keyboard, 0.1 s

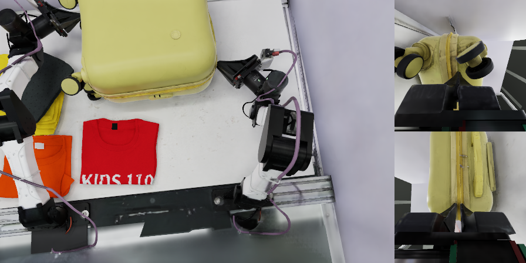R 77 754 369, -67 5 74, 4 100 -3, 8. L -388 741 536, 79 1 62, 2 -100 -1, 0. Camera 885, 0 98 20, 100 0 0

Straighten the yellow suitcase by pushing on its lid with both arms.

R> x1
